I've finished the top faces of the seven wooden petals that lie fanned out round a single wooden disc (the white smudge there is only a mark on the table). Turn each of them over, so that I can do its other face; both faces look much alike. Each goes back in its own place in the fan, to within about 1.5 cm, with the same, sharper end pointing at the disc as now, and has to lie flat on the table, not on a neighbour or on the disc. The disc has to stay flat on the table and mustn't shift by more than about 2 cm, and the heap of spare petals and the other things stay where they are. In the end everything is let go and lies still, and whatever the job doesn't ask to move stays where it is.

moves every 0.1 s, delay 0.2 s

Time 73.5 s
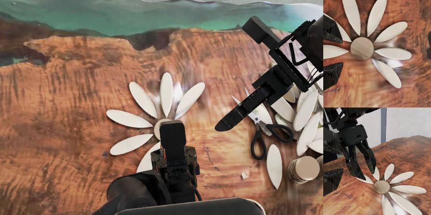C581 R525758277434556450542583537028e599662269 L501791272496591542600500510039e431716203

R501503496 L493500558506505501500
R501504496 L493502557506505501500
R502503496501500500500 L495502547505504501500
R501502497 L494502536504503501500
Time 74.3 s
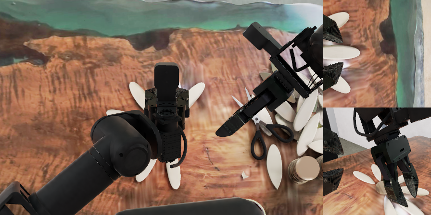C581 R525760275434556450540583539028e601662267 L499791306502585553600500498039e431713224

L498500501
L498500501
hold
hold
hold
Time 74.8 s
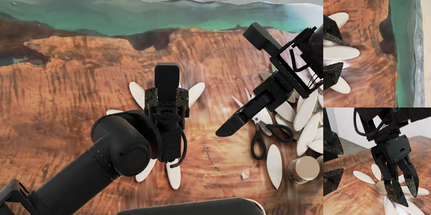C581 R525760275434556450540583539028e601662267 L499791306502585553600500497039e431713225

R500501499 L500506501
R501502498500499501500 L500513502
R501502496 L501513501
R501502496 L502511500
R501502497501500501500 L502504500500501500483
R501502497 L503500499500501500483e497497507
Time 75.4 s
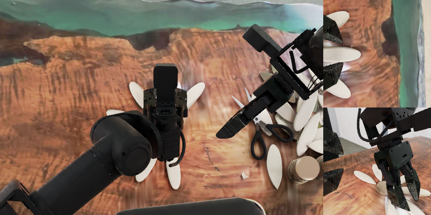C581 R525761274434555449539583539028e601662267 L498796306501585553600500498039e432713225

R502502496 L502500500499501500487e496497508
R501502496500499500500 L500501502500501501493
R499503496 L501493495503506499493
R495503496 L504485486507511498493
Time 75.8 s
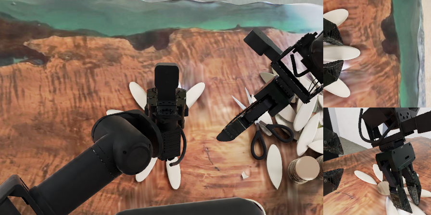C581 R526761272433555450539583540028e602663266 L498796307501585553600500497030e430712227

R492504495 L506478470512517497490
R490504495 L511475458514522495490
R490503495 L511478448514524495490
R490503495 L510479447515524495490
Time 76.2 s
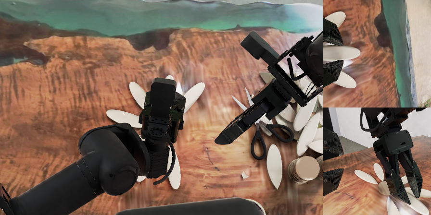C581 R524763271434556450539583541028e602664266 L499788301515577563598498479030e419710222

R490503496 L511484442514524495490
R490503496 L510487440514524495490
R490503496 L510491440513523495490
R490503496 L509493440513523496490
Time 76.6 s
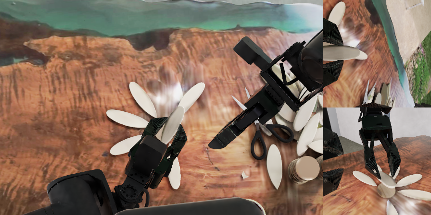C581 R521765269434556449539583541028e600666267 L503779282543558569585500447030e402703212

R480512487 L506499452510518498490
R470521479 L503503464507512499490
R475518478 L503501483503506499490
R483511486 L501503492
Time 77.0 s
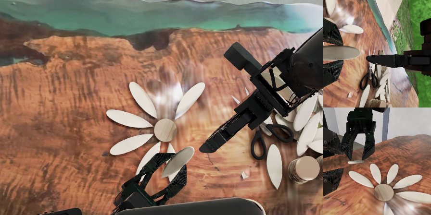C581 R515769266434556450539582541028e598668267 L506775262565543563566508426030e394698207

R492505496
R496501499e500505497
R499500502
R499500502
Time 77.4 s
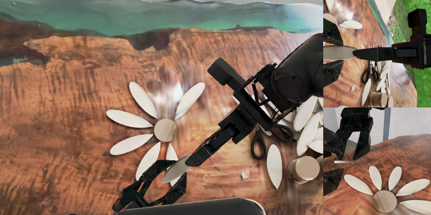C581 R509773260434555449538583541028e595673267 L506776259567542561564508424030e394698207

hold
hold
R501499502
R501499502
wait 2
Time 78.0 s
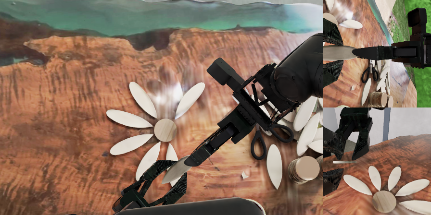C581 R509773261434555449538583541028e595674266 L506776259567542561564508423030e394698207

hold
R499500502500500500472
R499500502500500500472
R499500501501500500480
hold
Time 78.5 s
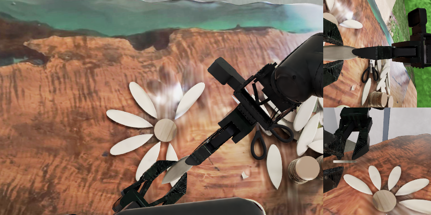C581 R509773261434555449538583540013e595674266 L506776259567542561564508423030e394698207

R499500501513489511500 L500500500500500500531
R499500501526478521500 L500500500500500500531
R500499498533472527497 L501500500500500500524
R502499493535469529497 L501500500500500500509
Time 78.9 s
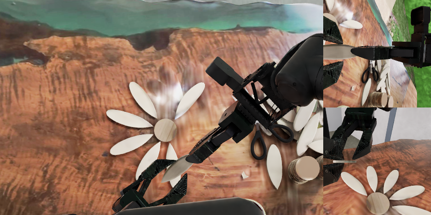C581 R509774262434556450524579556004e596674265 L506776259567542561564508423043e394698207

R502500492536468530497
R502501493536468530497 L501501501
R504504495535468529497
R503504497536469529497e487523493
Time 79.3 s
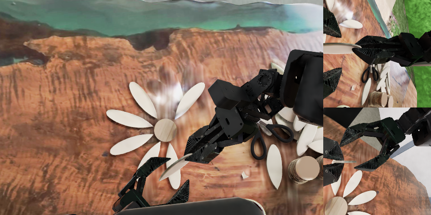C581 R508773262433556451463533587004e600675261 L506776259567542561564508423059e394698207

R499503499536469530497e479524497
R497503500533472527497 L500501501
R497502500520483516497
R494498502517486515497
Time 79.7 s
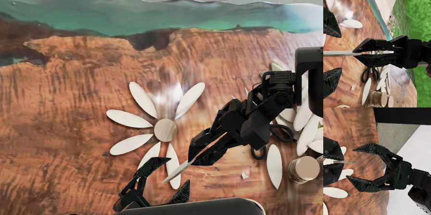C581 R510774261434556450427465558004e596682259 L506776259567542561564508423059e394698207

R498500500517485514497
R497498501524478521497 L500500501
R497497501533471528497 L500501501
R496496500538467532497 L501501502
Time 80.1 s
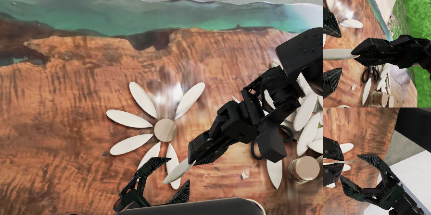C581 R510775261434556450427437526004e591684261 L506777259567542561564508423059e394698207

R498495500531473526497e516492496
R499493498526475523497e516492496
R499492497522479519497
R500496496510490509497
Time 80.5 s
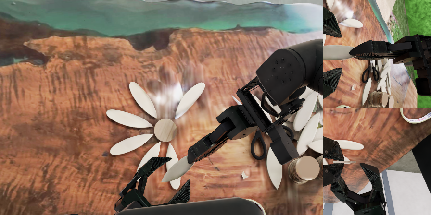C581 R509775262433556451448418477004e594683260 L507777259568542561564508423059e394699207

R501499496501497502497
hold
hold
hold
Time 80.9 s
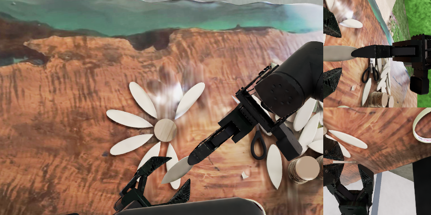C581 R509773262433555450462417460004e597681259 L507777259567542561564508423059e394699207

hold
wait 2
L500500500500500500463
L500501499500500500463
L500500499500500500471
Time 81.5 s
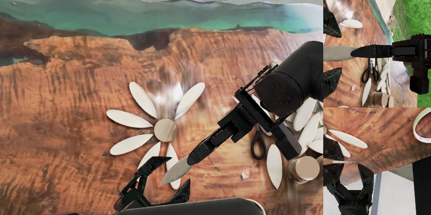C581 R509774261433555450462417460004e596681259 L507777259567542561564508423056e395699207

L500500500500500500488
R500500500500500500526 L500500500500500500492
R501500500500500500526 L500499500500500500492
R511491508500500500521 L500499500500500500492
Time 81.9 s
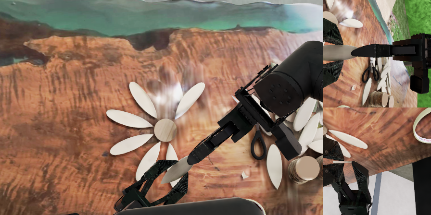C581 R509774262434555450462417459006e597681260 L507777259568542561564508423031e395699207

R521482516500500500509
R523481521 L497501514496494501490
R520483517 L494502527492488502490
R521482514 L495501543489482503490
